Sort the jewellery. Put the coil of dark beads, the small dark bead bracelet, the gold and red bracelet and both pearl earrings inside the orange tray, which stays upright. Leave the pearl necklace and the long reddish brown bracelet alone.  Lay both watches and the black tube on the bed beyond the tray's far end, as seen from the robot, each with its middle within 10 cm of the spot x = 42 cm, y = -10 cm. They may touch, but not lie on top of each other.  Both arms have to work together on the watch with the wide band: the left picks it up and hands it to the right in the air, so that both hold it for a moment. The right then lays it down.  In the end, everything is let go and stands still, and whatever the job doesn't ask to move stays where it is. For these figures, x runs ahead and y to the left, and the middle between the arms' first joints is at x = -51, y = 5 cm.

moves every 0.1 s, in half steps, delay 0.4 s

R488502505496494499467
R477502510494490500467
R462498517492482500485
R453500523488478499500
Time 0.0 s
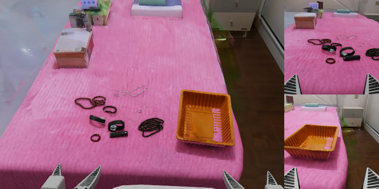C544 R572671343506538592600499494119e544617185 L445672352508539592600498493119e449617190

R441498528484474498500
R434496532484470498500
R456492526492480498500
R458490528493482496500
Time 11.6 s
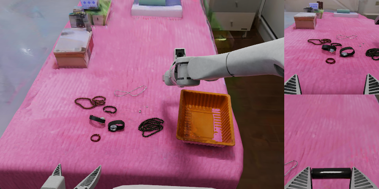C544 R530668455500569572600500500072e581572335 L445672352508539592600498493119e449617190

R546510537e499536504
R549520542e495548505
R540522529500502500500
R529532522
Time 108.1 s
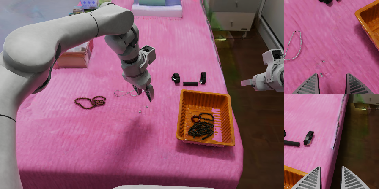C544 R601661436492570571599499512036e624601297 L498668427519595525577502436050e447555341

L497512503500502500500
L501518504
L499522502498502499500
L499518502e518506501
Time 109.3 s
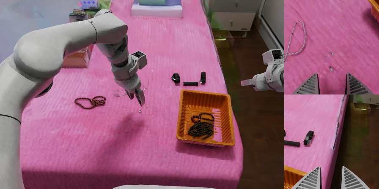C544 R601661436492570571599499512036e624601297 L490677429519596520572500431050e450559342

hold
hold
hold
hold
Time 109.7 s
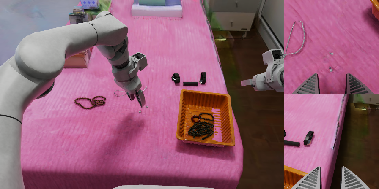C544 R601661436492570571599499512036e624601297 L490678429519596520572500431050e450560343

hold
L502504501500500500495
L501508502500500500495
L503516503500500500492
L503520503500500500492
L505526503500500500492
L505530503500500500492
L508532502498502499492
L508530502498502499492
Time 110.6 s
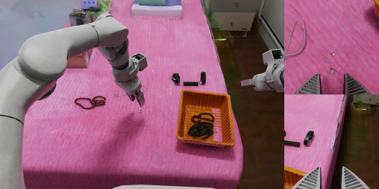C544 R601661436492570571599499512036e624601297 L490680430519596521573501431041e451562343

L510528503500500500492
L508528502500500500495
L506524502
L506522502
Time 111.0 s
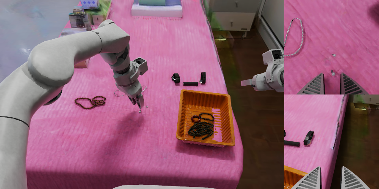C544 R601661436492570571599499512036e624601297 L491685431519596520572501431028e454566344

L504512501
L504512499
L504512501
L504510499
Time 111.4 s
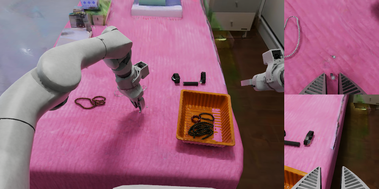C544 R601661436492570571599499512036e624601297 L492690432519596521572501431021e456570344

L504508499
L502510499
L502508499
L500506500
